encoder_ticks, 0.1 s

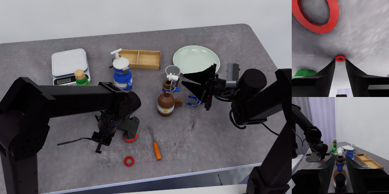R joints -1 100 29 83 -70 10, 334 -154 191, 36 93 7, 93 -36 0, 29. L joints -44 113 71 -58 -21 62, 262 135 14, 11 36 -93, -95 32 0, 26. Camera -117 14 717, 60 -6 -80, -10 -100 0
2032,3183,2380,2998,1250,2165,29,1543,3330,2859,1388,1806,2750,26

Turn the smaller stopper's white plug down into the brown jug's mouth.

2032,3183,2380,2998,1250,2165,30,1543,3329,2858,1389,1806,2750,19
